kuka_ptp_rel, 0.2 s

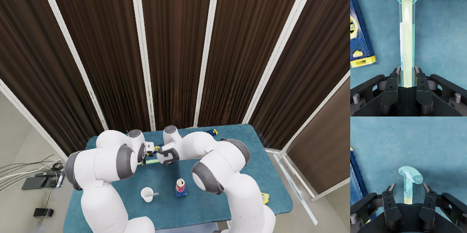R joints 43 26 -12 -121 5 146 68, 496 35 57, 0 -5 -100, -100 -8 0, 50. L joints 17 17 -17 -141 6 157 36, 482 232 49, 0 -5 -100, -100 -8 0, 23. Camera -111 60 1139, 68 -4 -73, -5 -100 1

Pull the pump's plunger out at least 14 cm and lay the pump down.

R: PTP_REL {A1 -0.11, A2 0.17, A3 0.12, A4 -0.03, A5 0.15, A6 0.21, A7 -0.12}
R: GRIP(10.2)
L: GRIP(0.0)
